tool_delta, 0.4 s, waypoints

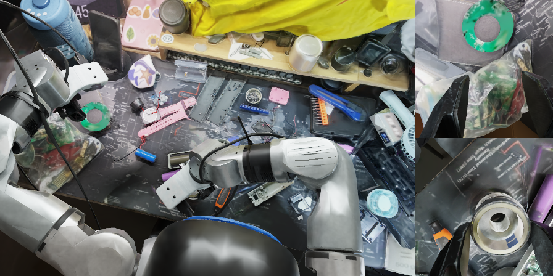R -32 688 77, -20 96 -17, -61 1 79, 49. L -284 617 232, -9 100 1, 56 6 -82, 44. Camera 737, 0 96 26, 100 0 0

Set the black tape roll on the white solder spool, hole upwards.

R497501507499500500456 L500500500500500500501
